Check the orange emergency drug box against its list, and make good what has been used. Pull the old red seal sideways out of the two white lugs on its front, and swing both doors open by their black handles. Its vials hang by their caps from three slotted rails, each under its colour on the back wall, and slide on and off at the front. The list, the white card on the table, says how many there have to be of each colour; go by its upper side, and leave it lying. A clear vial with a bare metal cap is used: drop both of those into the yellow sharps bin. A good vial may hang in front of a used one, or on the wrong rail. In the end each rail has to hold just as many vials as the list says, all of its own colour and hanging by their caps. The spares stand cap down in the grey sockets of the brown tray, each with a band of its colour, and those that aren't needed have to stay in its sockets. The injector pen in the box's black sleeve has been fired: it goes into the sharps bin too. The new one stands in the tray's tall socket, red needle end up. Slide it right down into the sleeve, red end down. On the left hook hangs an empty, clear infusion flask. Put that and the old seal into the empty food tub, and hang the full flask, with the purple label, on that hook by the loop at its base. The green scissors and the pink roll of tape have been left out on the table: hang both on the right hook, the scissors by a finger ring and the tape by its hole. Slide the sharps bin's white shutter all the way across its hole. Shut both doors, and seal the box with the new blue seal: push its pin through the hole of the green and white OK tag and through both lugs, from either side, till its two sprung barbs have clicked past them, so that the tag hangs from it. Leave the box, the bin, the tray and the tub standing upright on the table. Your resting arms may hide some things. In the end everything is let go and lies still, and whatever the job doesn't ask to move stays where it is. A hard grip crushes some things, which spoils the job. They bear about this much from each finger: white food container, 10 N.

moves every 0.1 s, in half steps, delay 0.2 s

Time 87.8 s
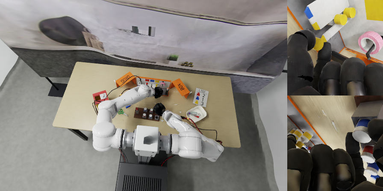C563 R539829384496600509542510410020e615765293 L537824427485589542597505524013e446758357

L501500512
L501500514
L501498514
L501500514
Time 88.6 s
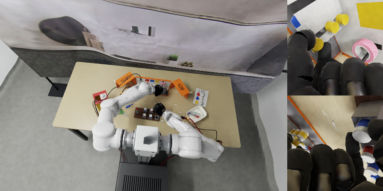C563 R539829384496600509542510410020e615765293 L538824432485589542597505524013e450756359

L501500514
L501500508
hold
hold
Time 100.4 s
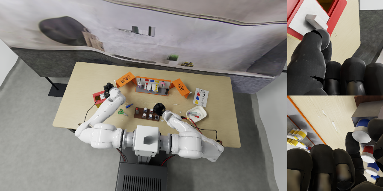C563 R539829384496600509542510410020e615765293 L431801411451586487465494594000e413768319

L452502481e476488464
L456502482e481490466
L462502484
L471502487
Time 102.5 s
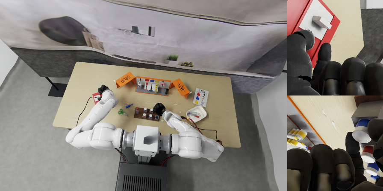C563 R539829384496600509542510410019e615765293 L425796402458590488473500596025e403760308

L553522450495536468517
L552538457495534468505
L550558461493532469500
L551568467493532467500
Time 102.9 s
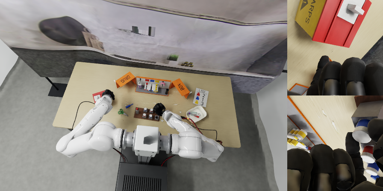C563 R539829384496600509542510410019e615765293 L438797392479597494501506600064e397753295

L546578475492532465500
L539582486492532465500
L528594501492530465500
L520598516496530464500
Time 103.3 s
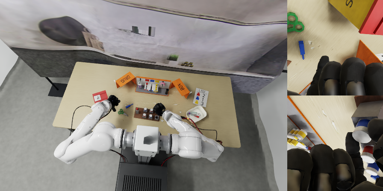C563 R539829384496600509542510410019e615765293 L449810387503600493529506596064e397751288

L506574520498522476500
L500548516497512486500
L503518514501506492500
L501506506
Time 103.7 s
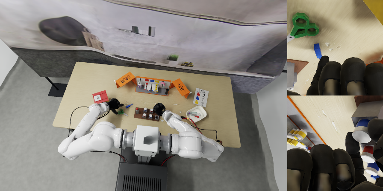C563 R539829384496600509542510410019e615765293 L453827389522597487547501588064e399755293

hold
hold
hold
L502516500
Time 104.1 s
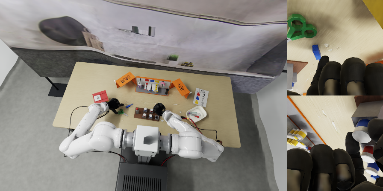C563 R539829384496600509542510410019e615765293 L453828390524596487548500587064e400757295

L504534500500502500500
L504544500
L504542500500502500500
L504536500
L504530500
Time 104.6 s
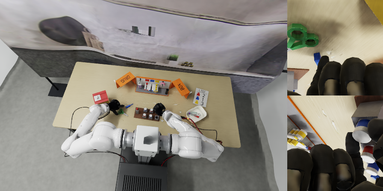C563 R539829384496600509542510410019e615765293 L454835389524596487550500587064e402759296

L502518502
L502512502
L500506502500500500460
L500506498498500502460
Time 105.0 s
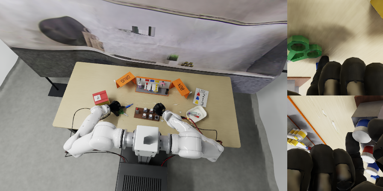C563 R539829384496600509542510410019e615765293 L454840389524596487550499587064e403762298

L494510497498500504460
L494510497498500502460
L494510497498500502460
L494510497
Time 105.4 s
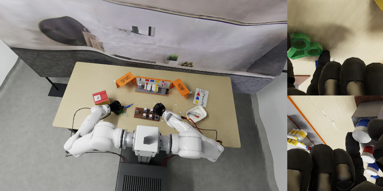C563 R539829384496600509542510410019e615765293 L455840390525596487551498586049e404762298

L494508497
L494508497
L494510497
L494510497
L494508497
L494508497
L494510497
L494496497
L494482497
L512444501507506505490
L533410507513512509490
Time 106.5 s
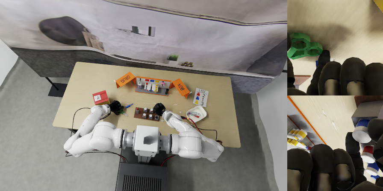C563 R539829384496600509542510410019e615765293 L455839389524596486550500586049e403761298

L553396509519518510490
L563398510523522512490
L569402511525526514490
L572402515527526513490
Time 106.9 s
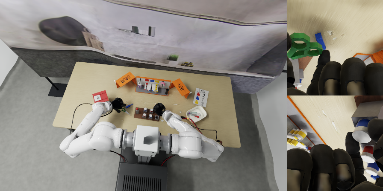C563 R539829384496600509542510410019e615765293 L462823390516598493559496581049e400757297

L584414520529528513490
L593426527534530515490
L602444536536532517490
L609456541536534517490
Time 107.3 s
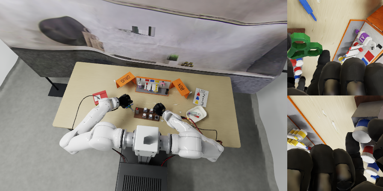C563 R539829384496600509542510410019e615765293 L476806394505599511573489567049e400757303

L611472547536534515490
L610484551536532515490
L608500552536530517490
L610506553536532517490
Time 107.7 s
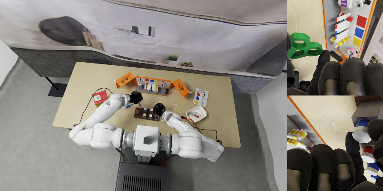C563 R539829384496600509542510410019e615765293 L497800403498593536588485544049e408764317

L608510554534532515490
L604512556536530515490
L602514556536530517490
L604516554536530517490
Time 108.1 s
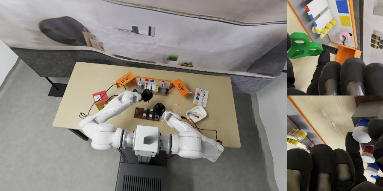C563 R539829384496600509542510410019e615765293 L518801414498580560597488520049e421766333

L602514556535532513490
L600518554535532511490
L571514543527522507490
L545510526517514504490
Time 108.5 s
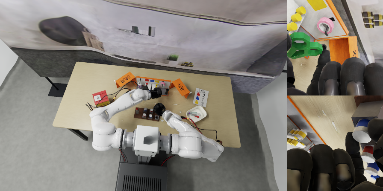C563 R539829384496600509542510410019e615764293 L539805425506561579600496495049e434764347

L519504514508506503490
L507500505
hold
hold
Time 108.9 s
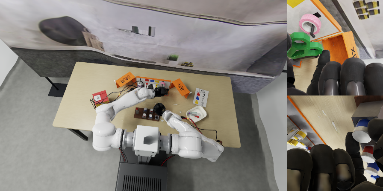C563 R539829384496600509542510410019e615764293 L547807430512553584599500486049e443762352

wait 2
L503504510
L506506520504500500490
L507506525508500497490
L505510526508500497490
L502514524508500499490
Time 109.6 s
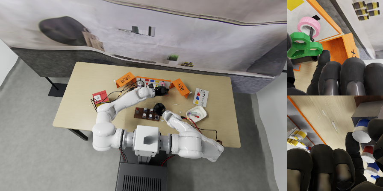C563 R539829384496600509542510410019e615764293 L548807432512551585599500486049e444762353

L502516522510500499490
L504514524512500499490
L503512526514498499490
L502508516508498499490
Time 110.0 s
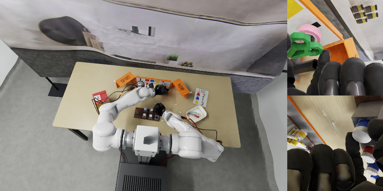C563 R539829384496600509542510410019e615764293 L548810437513544589599500485049e448762354

L500508504
hold
hold
hold
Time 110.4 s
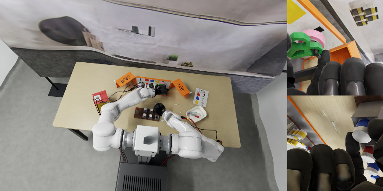C563 R539829384496600509542510410019e615764293 L549811440512540591599500486049e451762354

hold
L500500500500500500516
L500500500500500500516
L500500500500500500512
hold
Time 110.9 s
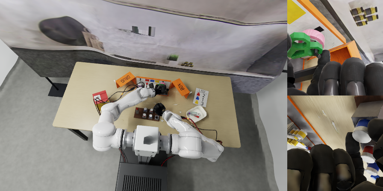C563 R539829384496600509542510410019e615764293 L549811440513540591599500486052e451762354

hold
hold
hold
hold
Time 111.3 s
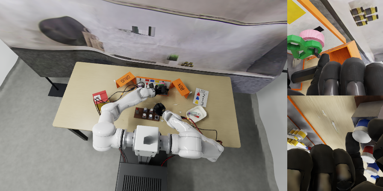C563 R539829384496600509542510410019e615764293 L549811440513540591599500486058e451762354

hold
L495494472
L490490445
L487484431491504489487
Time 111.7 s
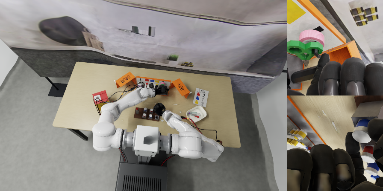C563 R539829384496600509542510410019e615764293 L549811439512540591599500486058e450762353

L483474433484504477487
L475466452477504468500
L474462464472504463500
L469460475470504463500
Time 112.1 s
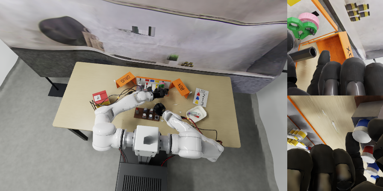C563 R539829384496600509542510410019e615764293 L546807427519546587598488485047e439765348

L471460475470504461500
R500480500 L471462475472502461500
R500460500 L473464473472504463500
R494442505 L473464473470504463500
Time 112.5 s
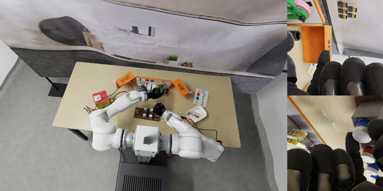C563 R539829384496600508542509410019e616764293 L541799421536556574590458488047e431766343

R491436507 L471462475470504463500
R491426513504502516490 L471464473472504463500
R492414519503504528490 L473464473472504461500
R497426526500506540490 L473464473470504461500
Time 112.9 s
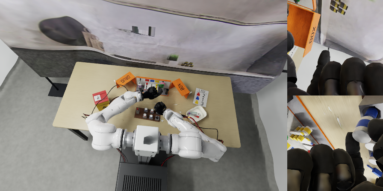C563 R540821384495600507541508409019e618761293 L536791415555559560574433498047e427768337

R497442532499506550490 L473464473470504463500
R505456534499508552490 L473464471470504463500
R507458531499510552490 L475464470470504463500
R505458532497510553490 L475466470470504463500
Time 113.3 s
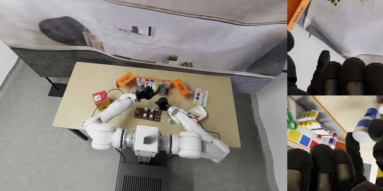C563 R539808388465594505533518407019e620759291 L531783409573552545552416513047e424771330

R501458532497510553490 L475464468470504461500
R503456532499510552490 L482476476479504472500
R503456530497510553490 L488486485488502483500e493500487
R503456532497510553490 L493490495495500492500
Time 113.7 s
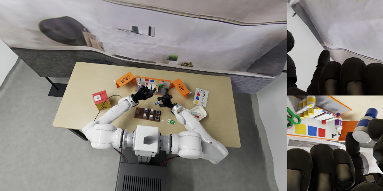C563 R540801394433574506519524405019e618762289 L526776404586539533529409531047e423773324

R501456532499510554490 L499496494
R501456530499510554490 L500498496
R503456530497510553490
R503456532497508553490
